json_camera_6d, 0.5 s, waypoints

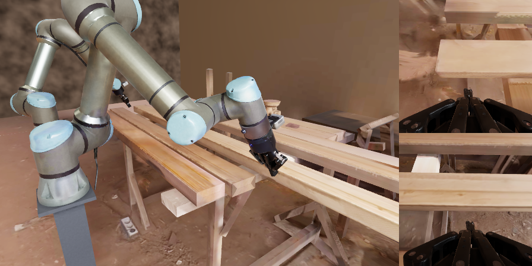R 230 119 755, 43 74 51, 56 23 -80, 1. L -530 -207 1838, 42 74 52, 56 24 -79, 1. Camera 463, 0 -94 -34
{"right": {"position": [0.230, 0.119, 0.755], "rotation": [0.713, -0.627, 0.315, 0.556, 0.232, -0.798], "gripper": 0.001}, "left": {"position": [-0.530, -0.207, 1.838], "rotation": [0.712, -0.626, 0.318, 0.563, 0.239, -0.791], "gripper": 0.001}}

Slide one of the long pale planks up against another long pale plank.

{"right": {"position": [0.251, 0.156, 0.780], "rotation": [0.715, -0.625, 0.314, 0.555, 0.234, -0.798], "gripper": 0.000}, "left": {"position": [-0.510, -0.172, 1.863], "rotation": [0.713, -0.626, 0.316, 0.562, 0.241, -0.791], "gripper": 0.000}}
